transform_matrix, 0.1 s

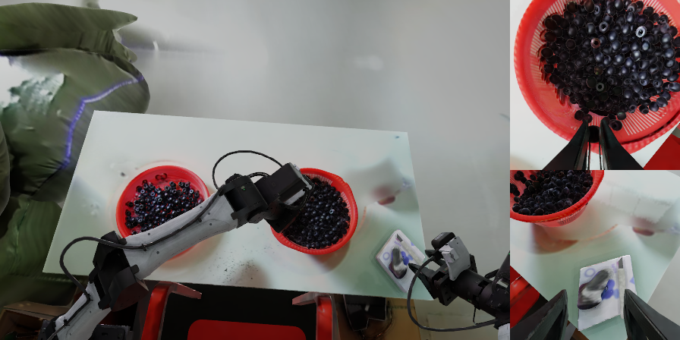R 218 -387 155, 54 44 -72, 63 -78 0, 51. L 323 -75 134, 24 -37 -90, -72 -69 9, 12. Camera 58 -12 909, 43 2 -90, 7 -100 1
right matrix: 0.562 0.626 0.541 0.218 0.449 -0.780 0.436 -0.387 0.695 -0.002 -0.719 0.155; gripper: 0.051
left matrix: 0.650 -0.723 0.236 0.323 -0.629 -0.685 -0.367 -0.075 0.427 0.090 -0.900 0.134; gripper: 0.012

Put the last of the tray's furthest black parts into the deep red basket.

right matrix: 0.562 0.625 0.541 0.218 0.448 -0.781 0.436 -0.387 0.695 -0.003 -0.719 0.156
left matrix: 0.506 -0.811 0.293 0.320 -0.689 -0.585 -0.427 -0.117 0.518 0.014 -0.855 0.131; gripper: 0.000
